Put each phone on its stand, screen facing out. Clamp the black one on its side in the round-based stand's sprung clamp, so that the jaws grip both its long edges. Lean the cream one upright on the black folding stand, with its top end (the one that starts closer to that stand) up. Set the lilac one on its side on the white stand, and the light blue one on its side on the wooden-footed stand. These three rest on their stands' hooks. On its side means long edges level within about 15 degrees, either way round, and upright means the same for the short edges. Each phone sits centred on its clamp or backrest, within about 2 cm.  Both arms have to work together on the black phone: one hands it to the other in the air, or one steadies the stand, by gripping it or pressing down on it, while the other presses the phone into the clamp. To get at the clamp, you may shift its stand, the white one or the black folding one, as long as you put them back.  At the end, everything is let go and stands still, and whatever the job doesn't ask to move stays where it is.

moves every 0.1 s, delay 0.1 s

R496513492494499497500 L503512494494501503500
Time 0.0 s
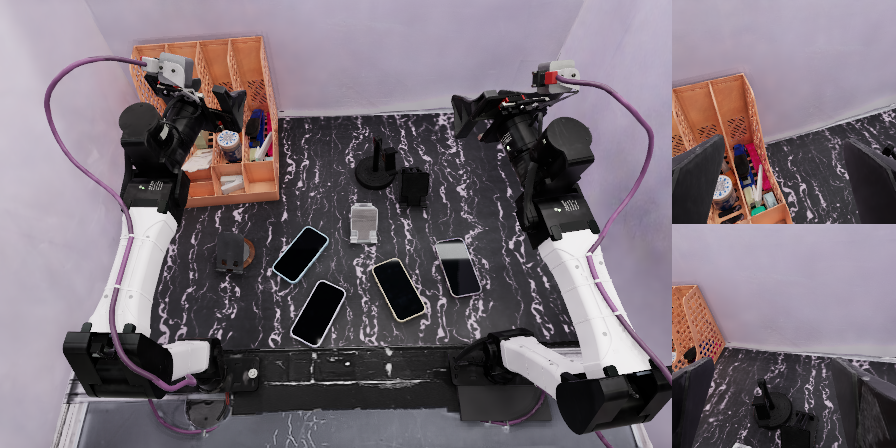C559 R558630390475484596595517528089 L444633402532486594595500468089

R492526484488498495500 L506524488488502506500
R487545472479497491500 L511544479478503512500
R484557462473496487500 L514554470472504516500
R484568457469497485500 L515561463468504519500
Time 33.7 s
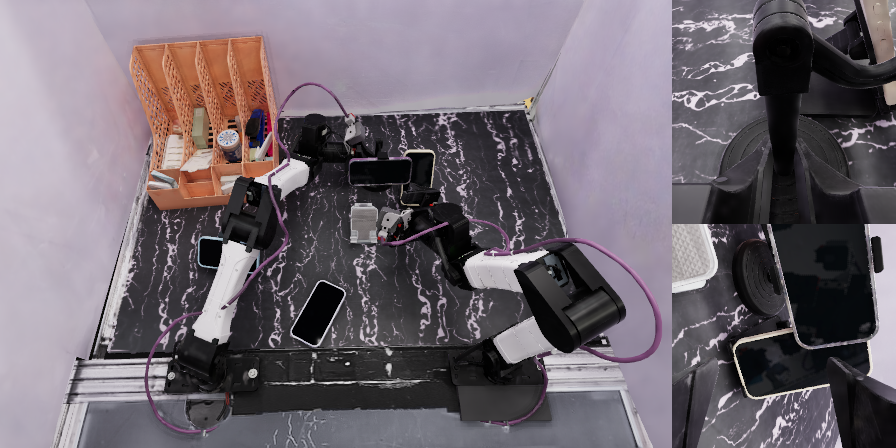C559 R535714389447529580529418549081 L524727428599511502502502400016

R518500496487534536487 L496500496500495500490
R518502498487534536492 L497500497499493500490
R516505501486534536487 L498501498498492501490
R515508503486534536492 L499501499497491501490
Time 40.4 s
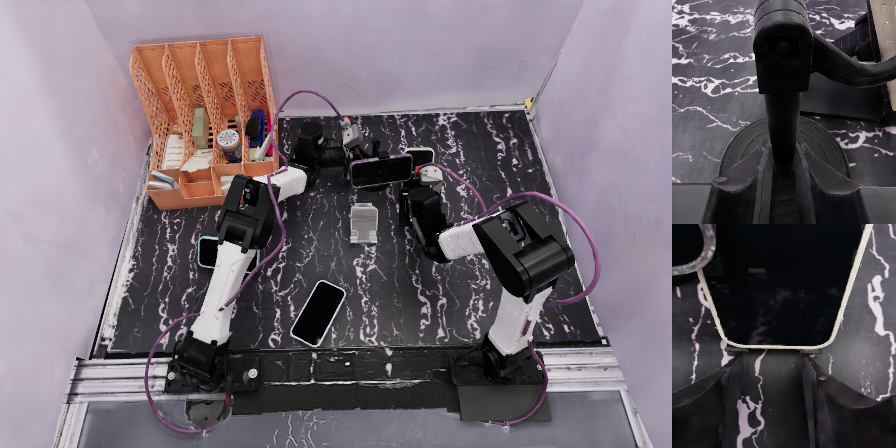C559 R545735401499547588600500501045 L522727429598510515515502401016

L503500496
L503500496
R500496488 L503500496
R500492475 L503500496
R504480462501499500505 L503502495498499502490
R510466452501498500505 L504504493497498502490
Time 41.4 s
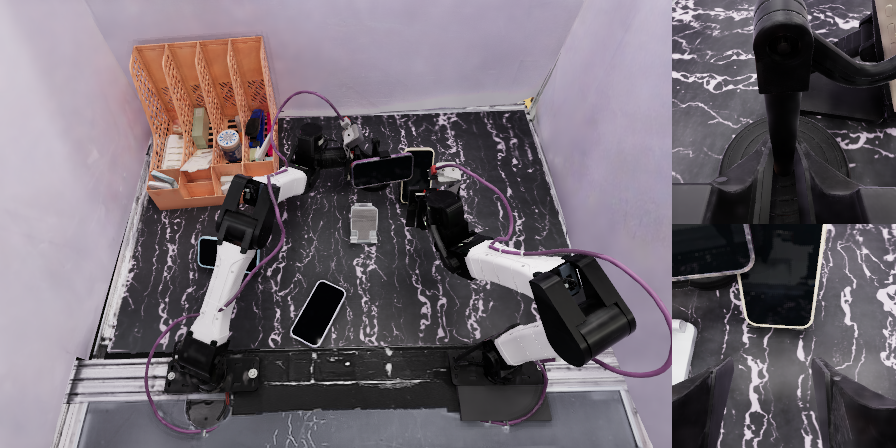C559 R548712389492537592600504507062 L522727429598511519519501402016

R529456459490487493519 L508515485491498503490
R524454460490485494512 L509517483489498503490
R517466464490486495514 L509518482488499504490
R511479467489487495507 L510520481488499504490
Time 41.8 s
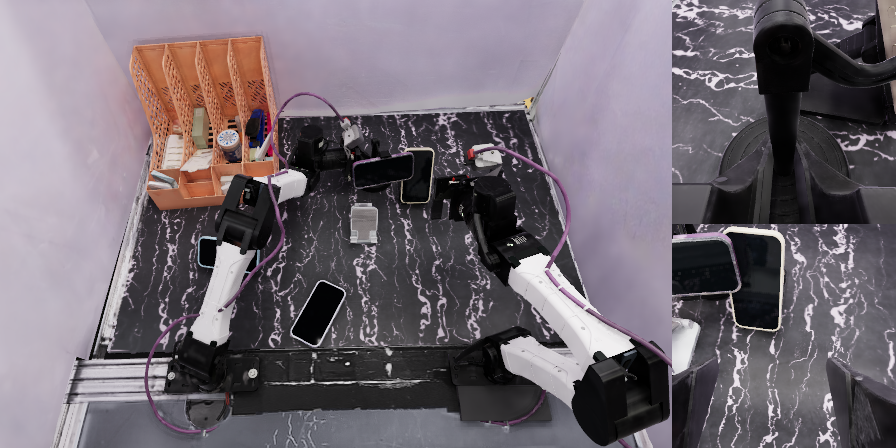C559 R559689382487535593599501514083 L522727429597511522522500402016

R502501474488490496500 L510522479486499504490
R498513481489492497500 L509524478485499505490
R497516487492495498500 L509524478485500505490
R498512490494497499500 L508524480485500504490
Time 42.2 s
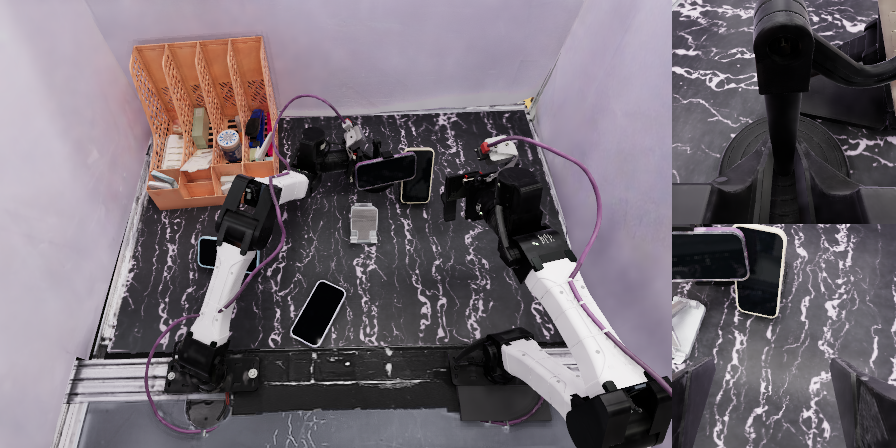C559 R561684377481540589598500521087 L523727429596511525525500403016

R499508493496498499500 L506524480485501504490
R499507494497499500500 L506524480485501504490
R500505495 L506524480485502504490
R500505495 L506524480485502504490
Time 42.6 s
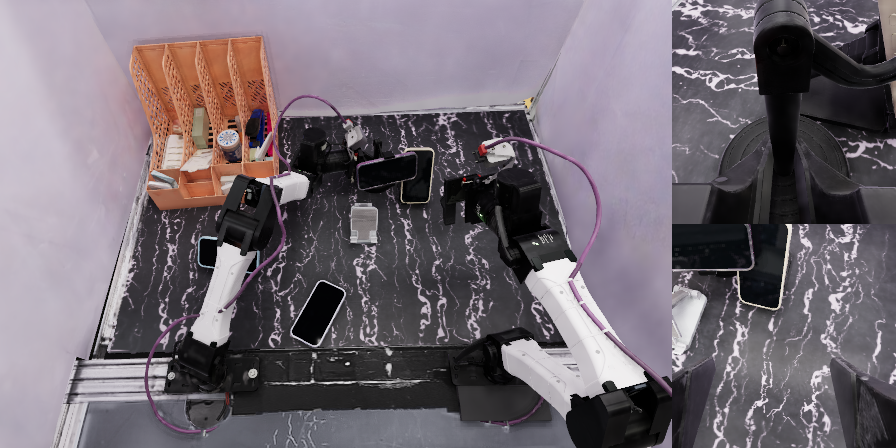C559 R561685376479542588597499523087 L523727429596511525525500403016

R500505495 L506524480485502504490
R500505495 L506524480485502504490
R500505495 L506524480485502504490
R500504495 L506524480485501504490
R500504495 L506524480485501504490
R500504496 L506524480485502504490
R500503497 L506524480485502504490
R500503497 L505524480485502504490
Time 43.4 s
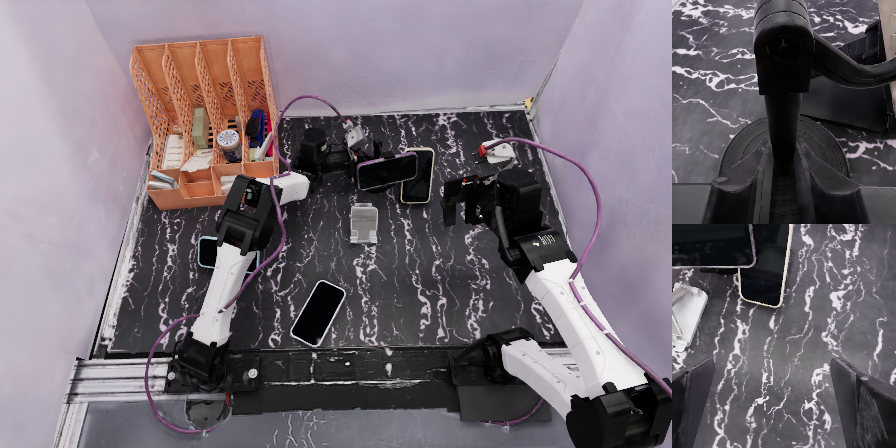C559 R561686375479543588597500523087 L523727429596511526526500403016

R500503497 L505524480485502504490
R500503498 L505524480485502504490
R500503498 L506524480485502504490
R500503498 L505524480485502504490
R500503498 L505524480485502504490
R500503498 L505524480485502504490
R500503498 L506524480485502504490
R500503498 L505524480485502504490
R500503498 L505524480485502504490
R500503499 L505524480485502504490
R500504499 L505524480485502504490
R500504499 L505524480485502504490
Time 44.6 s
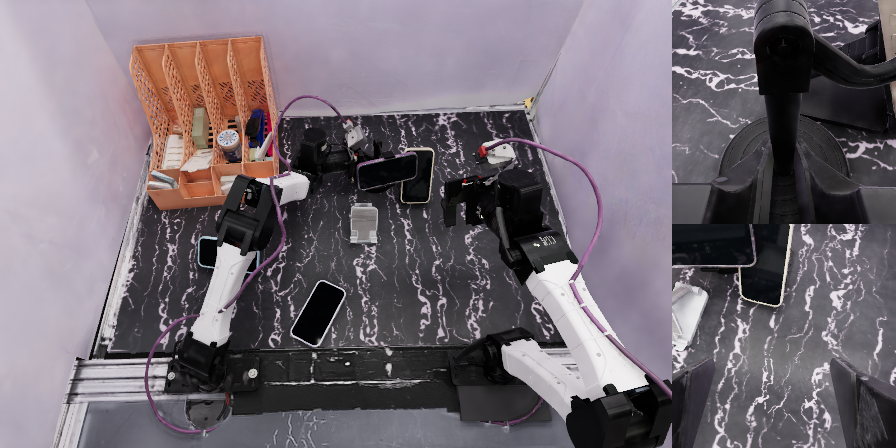C559 R561686375479543588597500523087 L523727429596511526526500403016

R500504499 L504505488491501502490
R500504499 L503486495498500499490
R500504499 L502474499502500498490
R500504499 L502463503505500496490
R500503500 L502464502505500496527
L502464502505500496527
L502465502505500496524
L502465502505500496500
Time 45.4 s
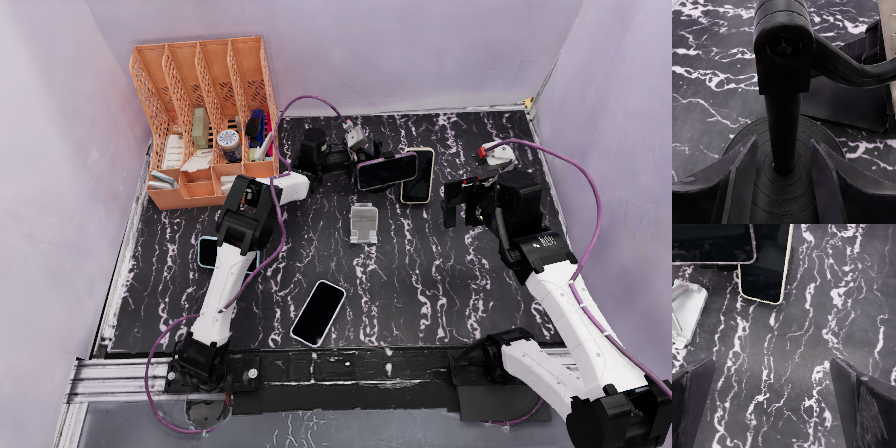C559 R561686374479544587597500524087 L523727428596511526526500403041

L502464502505500496500
L502465502505500496500
L502465502505500496500
L489458499505500496500
L476451496505500496500
L461442491504500497500
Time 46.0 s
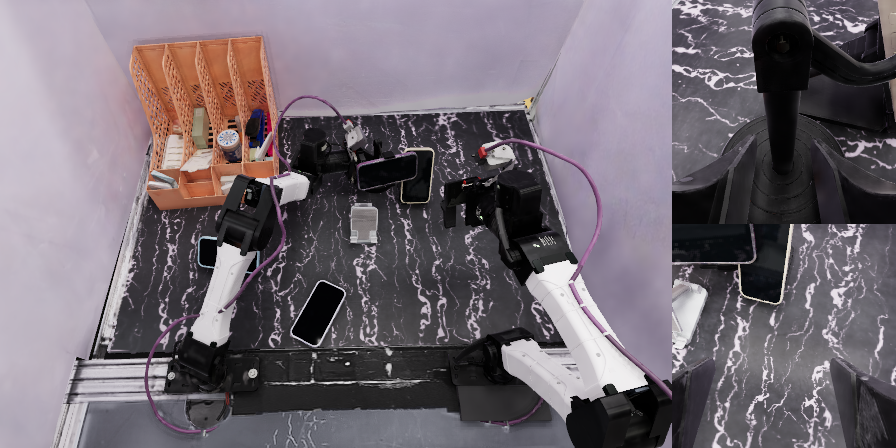C559 R561686374479544587597500524087 L522728427596512526526499403042

L449431491506500496500
L441432481498498500500
L439441468489496505500
L443455453479495510506
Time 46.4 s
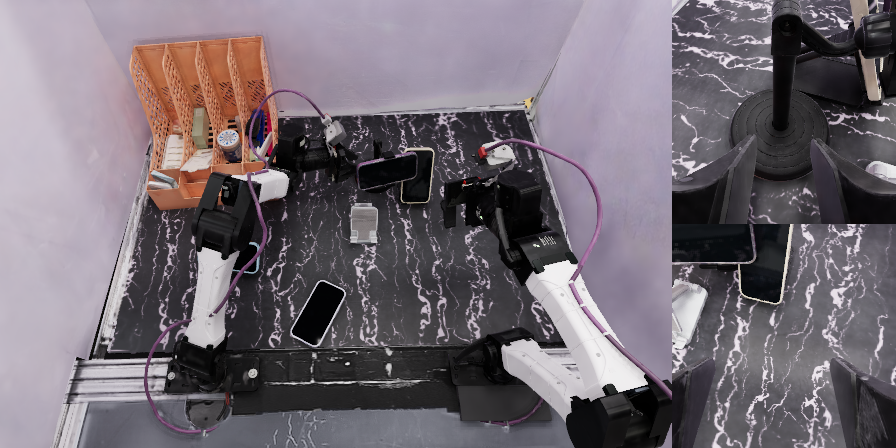C559 R561686374479544587597500524087 L508718423594515529530494405042

L446465445473494513506
L448478436469491516509
L448491429466488520505
L454501420468486523509
